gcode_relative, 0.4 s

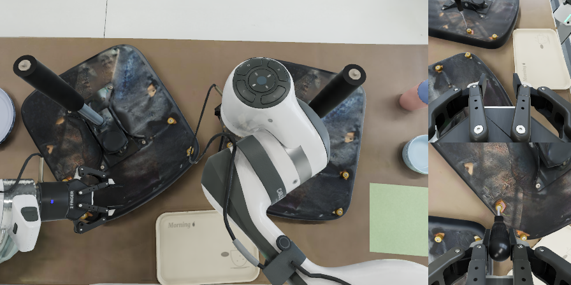R 568 -44 221, -1 0 -100, -77 -64 1, 26. L 422 224 231, 5 -73 -68, -100 -7 0, 45. Camera 450 15 874, 15 -1 -99, 1 -100 1

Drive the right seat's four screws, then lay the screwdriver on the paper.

T1 G91 G1 X-0.3 Y-0.1 Z-0.3 A-0.2 B0.1 C-2.6 S0.0
T2 G91 G1 X0.0 Y0.0 Z0.0 A0.0 B0.0 C0.0 S44.6
